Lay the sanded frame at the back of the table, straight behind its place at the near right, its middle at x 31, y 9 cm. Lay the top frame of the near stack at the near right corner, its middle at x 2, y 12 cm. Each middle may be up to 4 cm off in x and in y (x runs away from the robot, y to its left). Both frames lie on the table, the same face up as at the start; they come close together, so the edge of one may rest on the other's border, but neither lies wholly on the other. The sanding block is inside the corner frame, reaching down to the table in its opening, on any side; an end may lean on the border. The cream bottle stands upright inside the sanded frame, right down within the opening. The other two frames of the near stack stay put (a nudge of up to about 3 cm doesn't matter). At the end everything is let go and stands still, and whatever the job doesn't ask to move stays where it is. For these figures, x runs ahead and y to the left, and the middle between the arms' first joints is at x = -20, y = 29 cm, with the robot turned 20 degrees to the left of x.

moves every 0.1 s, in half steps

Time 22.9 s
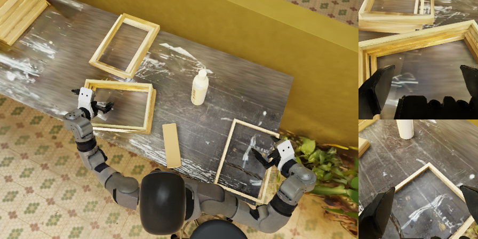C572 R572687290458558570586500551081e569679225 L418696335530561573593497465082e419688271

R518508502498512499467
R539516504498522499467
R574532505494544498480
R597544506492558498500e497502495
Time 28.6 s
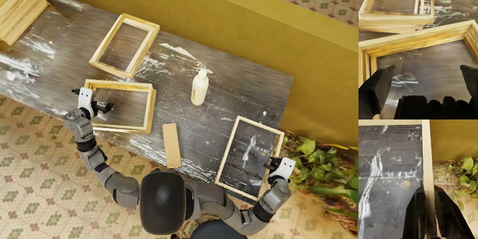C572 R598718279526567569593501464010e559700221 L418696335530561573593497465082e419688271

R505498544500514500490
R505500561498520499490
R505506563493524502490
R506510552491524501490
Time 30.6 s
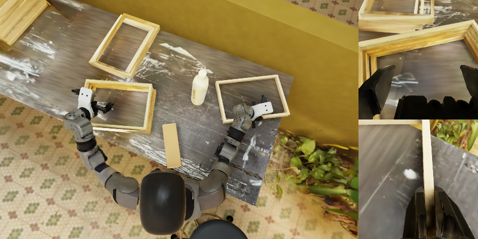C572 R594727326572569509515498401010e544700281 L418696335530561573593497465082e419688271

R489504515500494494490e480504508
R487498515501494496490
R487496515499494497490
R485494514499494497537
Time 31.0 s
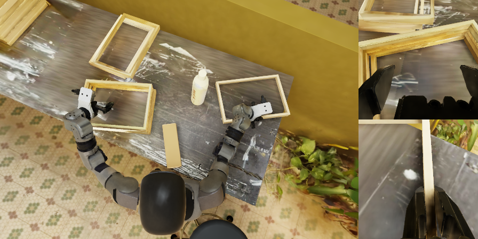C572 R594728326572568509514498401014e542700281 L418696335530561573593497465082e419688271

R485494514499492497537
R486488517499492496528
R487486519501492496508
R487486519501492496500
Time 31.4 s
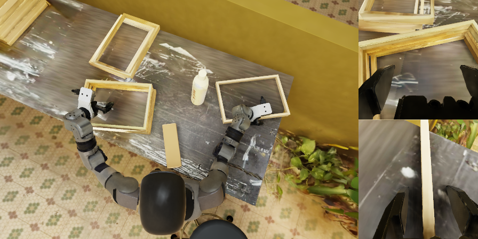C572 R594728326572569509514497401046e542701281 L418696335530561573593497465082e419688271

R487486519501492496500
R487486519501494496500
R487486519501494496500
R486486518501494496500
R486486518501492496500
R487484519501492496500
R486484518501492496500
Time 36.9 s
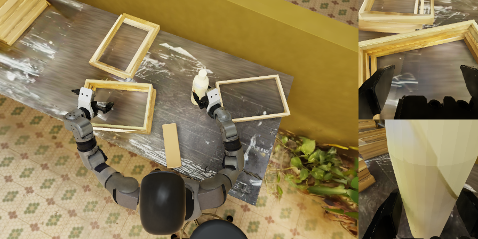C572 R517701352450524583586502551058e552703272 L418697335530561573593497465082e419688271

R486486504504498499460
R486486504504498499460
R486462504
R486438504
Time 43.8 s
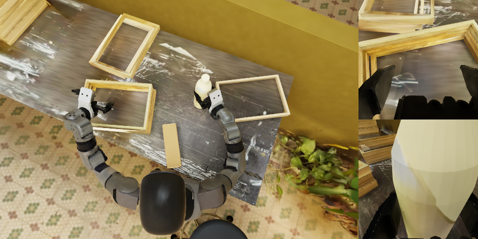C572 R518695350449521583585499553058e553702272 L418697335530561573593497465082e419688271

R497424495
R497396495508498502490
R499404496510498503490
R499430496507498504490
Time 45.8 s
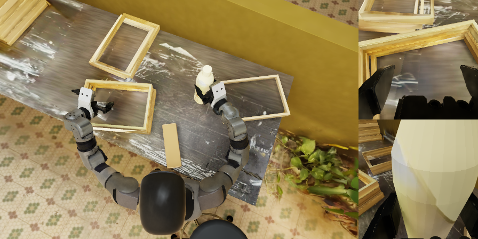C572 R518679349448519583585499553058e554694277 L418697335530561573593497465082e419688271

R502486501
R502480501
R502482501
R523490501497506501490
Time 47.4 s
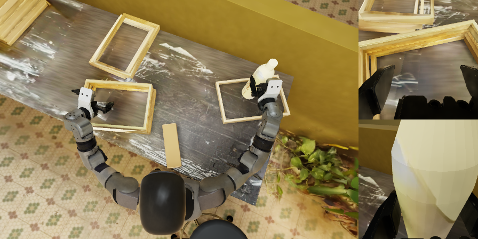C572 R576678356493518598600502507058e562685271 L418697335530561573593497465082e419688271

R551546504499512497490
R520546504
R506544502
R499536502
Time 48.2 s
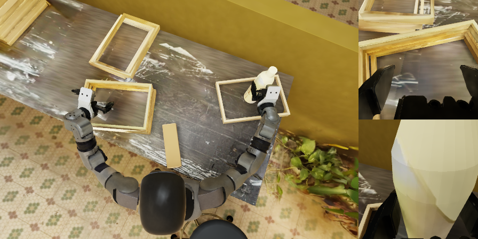C572 R581691357497519598600502503058e561690270 L418697335530561573593497465082e419688271

R502516501
R500508500
R500506500
R501502498498500499524
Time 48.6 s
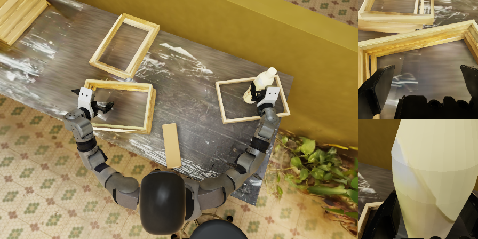C572 R581692357497518598600501503060e561691270 L418697335530561573593497465082e419688271

R499500497498498499524
R498502499498498499519
R499514497
R499516497494500500500
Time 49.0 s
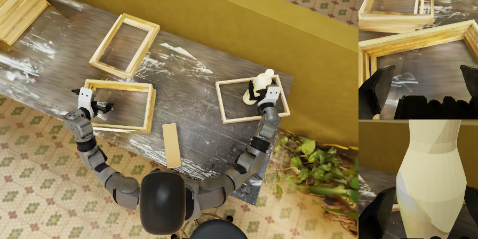C572 R581689357496515599600500504080e561690270 L418697335530561573593497465082e419688271

R501520498491500501500
R501520498491500501500
R501522496491500501500
R501524496491502501500
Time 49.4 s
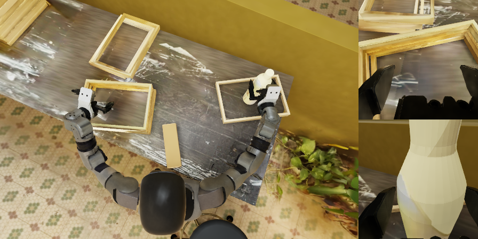C572 R581689357496515599600501504080e561690271 L418697335530561573593497465082e419688271

R501524496491502501500
R501522496491500501500
R499524496491500501500
R501526496491500501500
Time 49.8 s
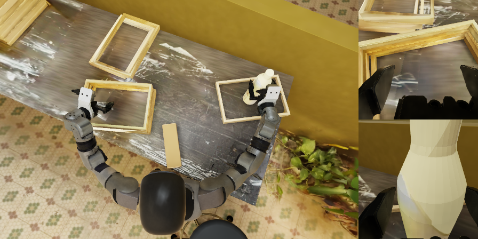C572 R581689357496515599600500504080e561690270 L418697335530561573593497465082e419688271

R501524496491500501500
R501522498491500501500
R501522496491500501500
R502520473491500501500
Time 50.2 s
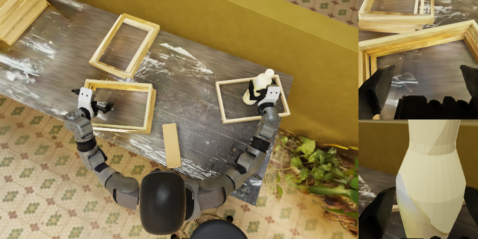C572 R581689356496515599600500504080e562691269 L418697335530561573593497465082e419688271

R502518450491500501500
R493506420491494501500
R482498401491486501500
R455504414484462499500
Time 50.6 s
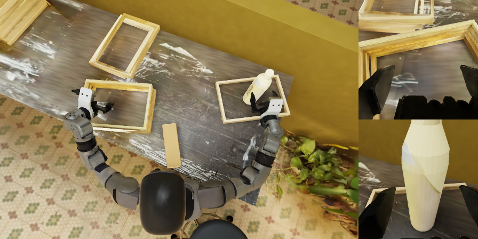C572 R581691343492520598600499508080e566693258 L418697335530561573593497465082e419688271

R431510435478442497500
R421518453473430493500
R420538455468428489500
R425550454465428486500
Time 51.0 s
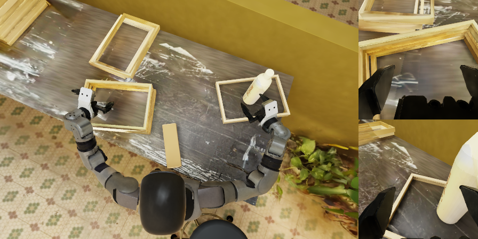C572 R565689335454530583587496550080e569686255 L418697335530561573593497465082e419688271

R427554453464428482500
R431554452466428476500
R432554450469430473500
R438552450471432472500
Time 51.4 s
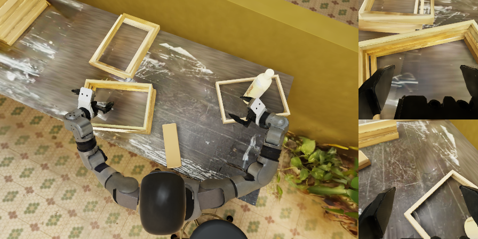C572 R551692329429545555558492581080e568682261 L418697335530561573593497465082e419688271

R442552453473436472500
R448546460479444474500
R452544461481450475500
R454542462482452477500
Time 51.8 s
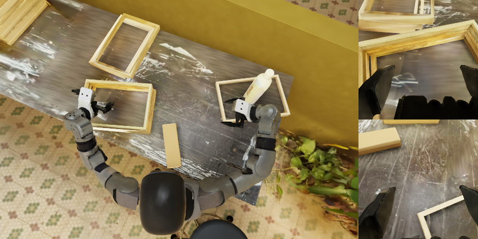C572 R538696322425563519517490598080e565676268 L418697335530561573593497465082e419688271

R450542460482450477500
R447542457487444475500
R444550452486440472500
R440548453491436470500
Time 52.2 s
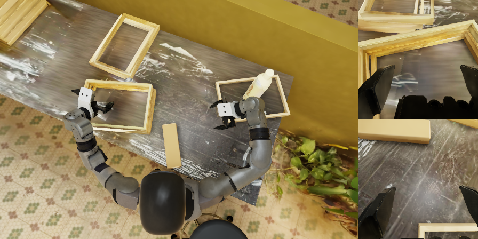C572 R527699315435575493477489597080e561668273 L418697335530561573593497465082e419688271

R436550452494434467500
R435544455500432466500
R435536460506430468500
R435532462512430470500
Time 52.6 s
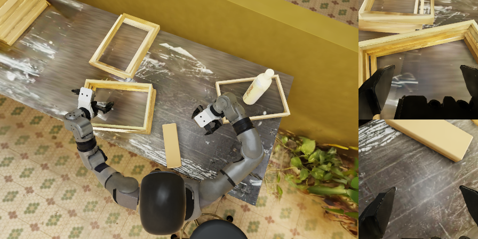C572 R514705307459587472434493575080e555665280 L418697335530561573593497465082e419688271

R436532464515432473500
R435530466518432477500
R432528469521432480500e440480535
R432526471525432483500e435476531
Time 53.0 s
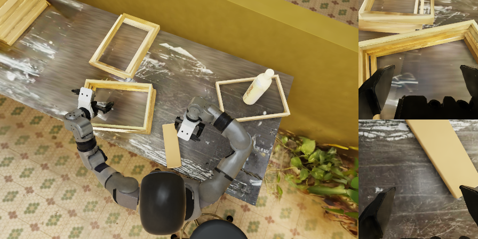C572 R501709300485595471406496535080e545663286 L418697335530561573593497465082e419688271

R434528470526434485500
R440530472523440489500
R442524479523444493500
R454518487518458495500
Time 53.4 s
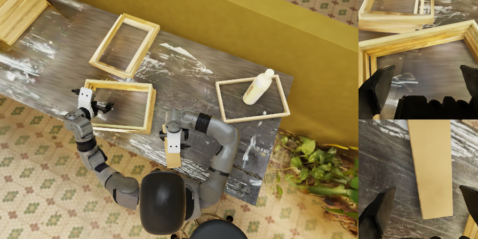C572 R491713294501598483400500493080e534660290 L418697335530561573593497465082e419688271

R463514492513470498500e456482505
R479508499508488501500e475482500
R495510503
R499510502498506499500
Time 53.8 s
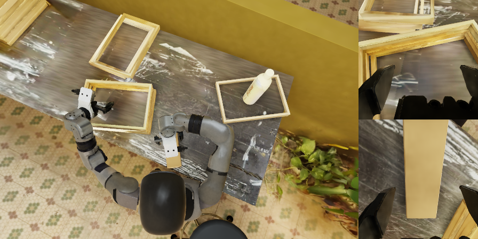C572 R487713292503599488402500481080e530658290 L418697335530561573593497465082e419688271

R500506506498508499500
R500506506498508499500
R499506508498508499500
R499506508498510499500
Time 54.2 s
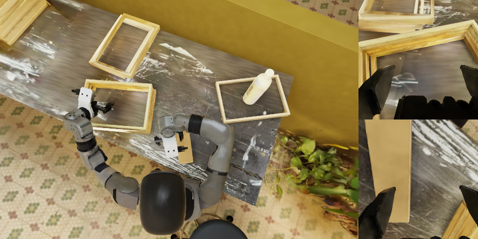C572 R487713292503599488402500480080e530658290 L418697335530561573593497465082e419688271

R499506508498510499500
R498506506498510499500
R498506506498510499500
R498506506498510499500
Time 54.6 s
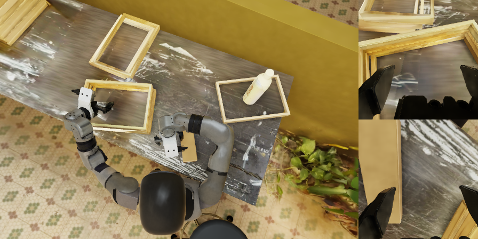C572 R487713292503599488402500480080e530658290 L418697335530561573593497465082e419688271

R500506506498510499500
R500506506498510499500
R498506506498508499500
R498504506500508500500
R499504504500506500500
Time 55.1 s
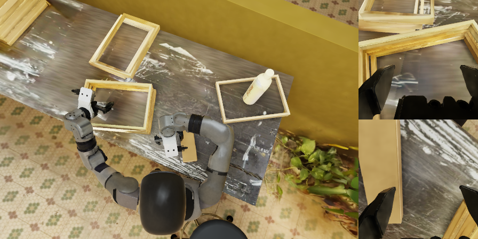C572 R487713293503599488402500481080e530658290 L418697335530561573593497465082e419688271

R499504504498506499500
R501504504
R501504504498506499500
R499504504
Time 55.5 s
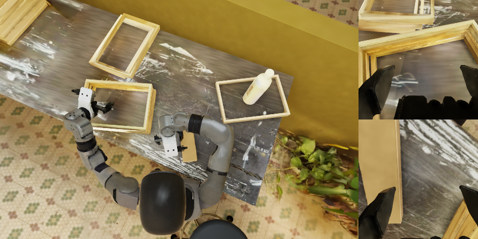C572 R487713293502599488402500481080e530658290 L418697335530561573593497465082e419688271

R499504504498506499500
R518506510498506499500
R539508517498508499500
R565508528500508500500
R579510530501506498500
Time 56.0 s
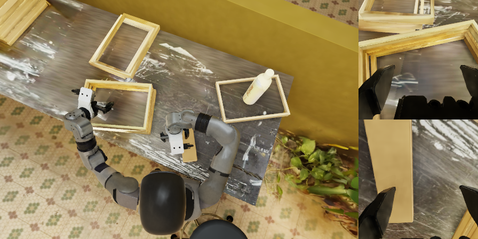C572 R495714296501599488401499485080e536659289 L418697335530561573593497465082e419688271

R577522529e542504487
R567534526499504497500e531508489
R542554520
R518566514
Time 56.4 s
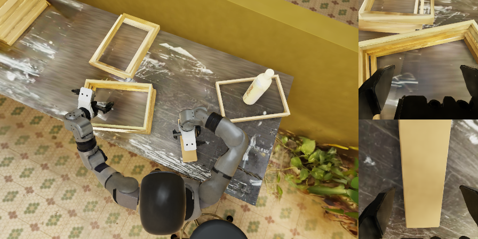C572 R505720299502599487401500485080e542661288 L419697335530561573593497465082e419688271

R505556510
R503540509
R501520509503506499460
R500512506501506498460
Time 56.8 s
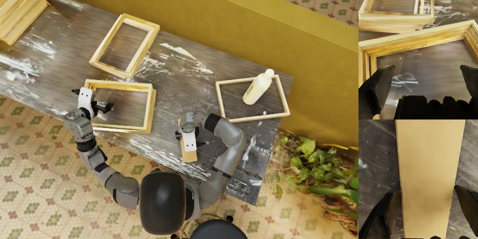C572 R505725300502599487401500485063e541664289 L419697335530561573593497465082e419688271

R501506504501504498460
R501506504500504500460
R501506504500504500460
R501506504501504498460
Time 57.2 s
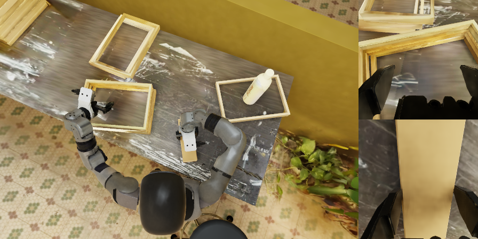C572 R505725300502599487401500485060e541664289 L419697335530561573593497465082e419688271

R501494504
R501482503
R499468502
R498462499
R498466499
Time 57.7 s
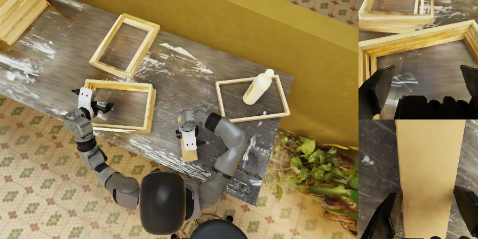C572 R505720300503599488401501485060e541661288 L419697335530561573593497465082e419688271

R498472499
R497484501
R497492501
R497498503
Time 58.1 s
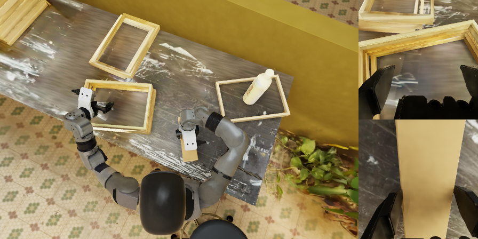C572 R505718299503599487401501485060e542660287 L419697335530561573593497465082e419688271

R497498503
R497498503
R497498503
R497498503
R498498506
R498498506
R498498506
R498498506
R498498506
R499500504
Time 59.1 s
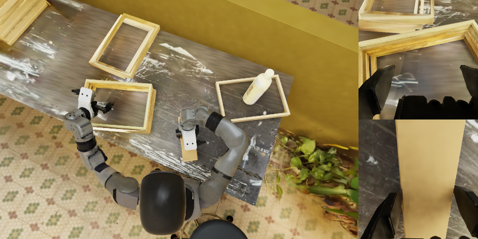C572 R505718300502599487401501486060e542660287 L419697335530561573593496465082e419688271

hold
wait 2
R518500491499504502490
R538500481499508502490
R579502457500512500490
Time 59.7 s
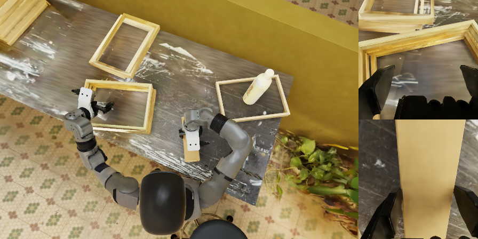C572 R510717298500599488400499491060e547659283 L419697335530561573593496465082e419688271

R609506437498516499490
R630508425497518497490
R624510418494512498490
R615512426494510498490
